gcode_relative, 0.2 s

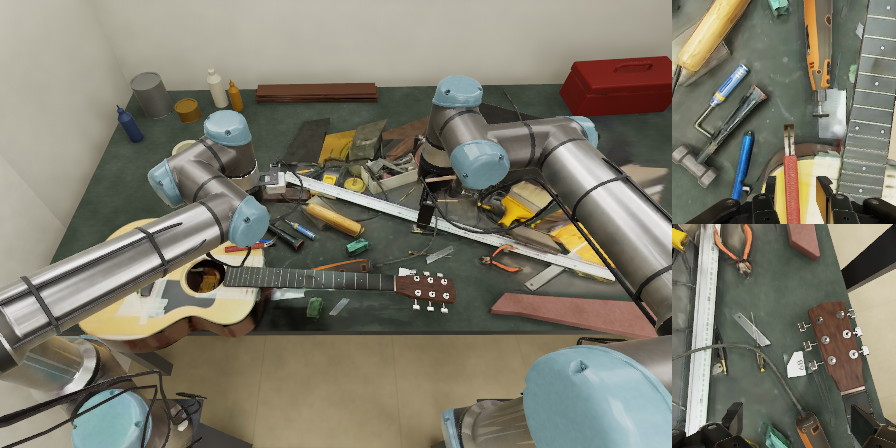R 430 -201 247, -8 3 -100, -95 30 9, 88. L 432 200 194, -3 3 -100, -99 -11 2, 36. Camera -81 -16 954, 56 2 -83, 0 -100 -2

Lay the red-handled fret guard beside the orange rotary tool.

T2 G91 G1 X-4.9 Y35.6 Z0.2 A-0.1 B0.0 C0.3 S36.4
